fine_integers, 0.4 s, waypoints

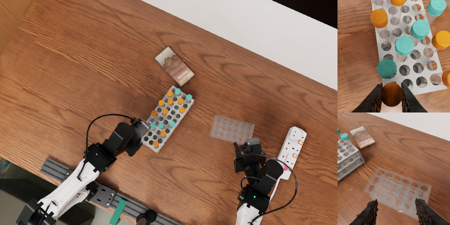R 382 -182 185, 67 52 -52, 60 -80 -2, 39. L 266 159 139, 58 -23 -78, -33 -94 3, 20. Camera 159 -11 1470, 16 8 -98, 44 -90 0
38198,-18162,18489,-23638,-7785,-13104,3886,26563,15858,13890,28023,-4645,9697,2025

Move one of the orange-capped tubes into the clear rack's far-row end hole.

34800,-13871,23412,-21395,-9562,-13135,3764,27481,14268,29188,27285,-5688,10259,1542
